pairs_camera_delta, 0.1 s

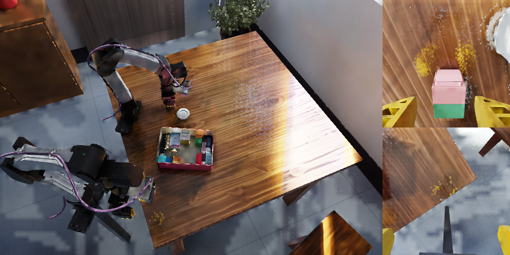R -175 223 836, 34 56 75, -18 83 -53, 93. L -105 -141 1330, 8 53 84, 7 84 -54, 51. Camera 1084, -1 -54 -84

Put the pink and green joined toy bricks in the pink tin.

R: grip=+1 | L: position x=-4 y=+8 z=+6 rotation rx=-1.0 ry=-1.0 rz=+1.2 grip=+1
